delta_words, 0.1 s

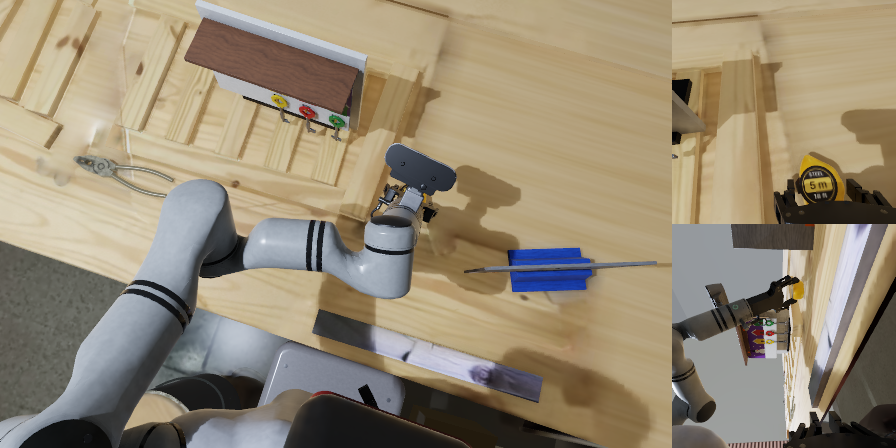R 50 768 -112, -47 6 88, 3 100 -5, 17. L 137 765 223, 24 86 44, 88 -1 -47, 64. Camera 794, 0 97 22, 100 0 0

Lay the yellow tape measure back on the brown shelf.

R right 0 tipaway 0 open 1 L right 2 down 4 away 2 tipaway 0
